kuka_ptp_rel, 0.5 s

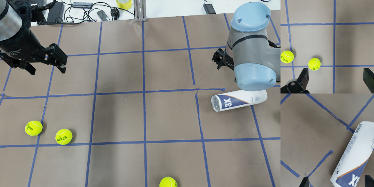R joints 85 -83 110 -124 -103 43, 529 -339 176, 6 -22 -97, -75 -65 10, 87. L joints -87 -85 -93 -91 90 3, 467 261 359, 1 -1 -100, 0 -100 1, 87. Camera 187 -29 799, 41 5 -91, -2 -100 -6

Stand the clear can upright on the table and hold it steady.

R: PTP_REL {A1 -2.33, A2 0.71, A3 9.01, A4 -10.83, A5 -3.96, A6 14.91}
